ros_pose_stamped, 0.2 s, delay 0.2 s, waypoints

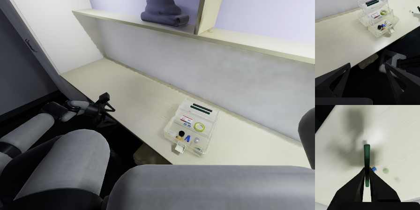R 108 -490 53, 1 -1 -100, 96 26 1, 11. L 462 292 200, 22 -71 -67, -94 -33 4, 90. Base. Camera 62 58 683, 71 1 -71, 1 -100 0
right_pose: {position: {x: 0.1080, y: -0.4902, z: 0.0527}, orientation: {x: 0.607, y: 0.795, z: -0.002, w: 0.009}}
right_gripper: {position: 0.0111}
left_pose: {position: {x: 0.4620, y: 0.2917, z: 0.2000}, orientation: {x: 0.750, y: -0.523, z: 0.319, w: 0.249}}
left_gripper: {position: 0.0895}
base: {forward: 0.0000, left: 0.0000, turn_left: 0.000}

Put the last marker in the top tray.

right_pose: {position: {x: 0.1177, y: -0.4689, z: 0.0543}, orientation: {x: 0.606, y: 0.796, z: -0.003, w: 0.004}}
right_gripper: {position: 0.0000}
left_pose: {position: {x: 0.4619, y: 0.2908, z: 0.2002}, orientation: {x: 0.747, y: -0.526, z: 0.320, w: 0.250}}
